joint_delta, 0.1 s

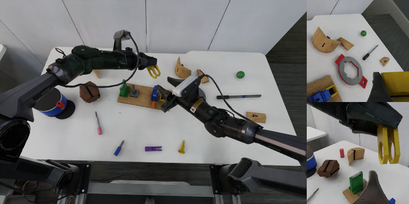R joints 41 77 -28 -2 -35 0, 294 -49 291, 72 67 -19, 68 -73 -4, 47. L joints -20 95 -69 -78 44 55, 368 8 329, 34 -85 -40, -57 -53 63, 42. Camera -12 3 765, 44 -2 -90, 0 -100 2

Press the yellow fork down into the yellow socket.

R495507499500485501501 L500500500500500500458
